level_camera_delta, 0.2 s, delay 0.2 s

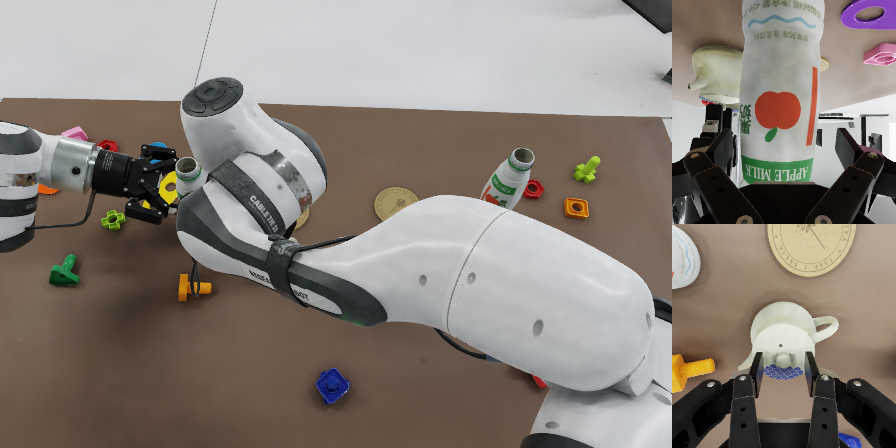R -130 672 356, 0 100 0, 100 0 3, 42. L -254 645 448, 91 41 2, -4 3 100, 87. Camera 762, 0 86 51, 100 0 0

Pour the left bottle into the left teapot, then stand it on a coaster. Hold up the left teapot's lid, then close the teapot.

R500500500500500500499 L502504498502501500501
